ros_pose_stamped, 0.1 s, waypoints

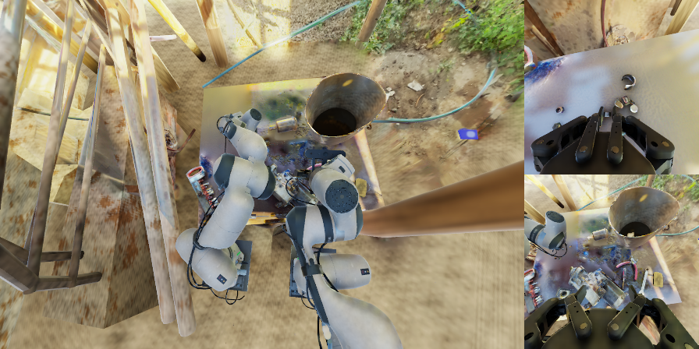R 347 -150 397, 49 0 -87, 2 -100 1, 89. L 680 295 15, 6 53 -85, 99 -12 0, 23. Camera 65 -9 1125, 33 7 -94, 10 -99 -4
right_pose: {position: {x: 0.3475, y: -0.1495, z: 0.3973}, orientation: {x: 0.967, y: 0.010, z: 0.254, w: 0.002}}
right_gripper: {position: 0.0892}
left_pose: {position: {x: 0.6802, y: 0.2953, z: 0.0147}, orientation: {x: -0.719, y: -0.639, z: -0.206, w: 0.183}}
left_gripper: {position: 0.0228}

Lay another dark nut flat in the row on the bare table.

left_pose: {position: {x: 0.6790, y: 0.2952, z: 0.0183}, orientation: {x: -0.722, y: -0.636, z: -0.202, w: 0.181}}
left_gripper: {position: 0.0000}
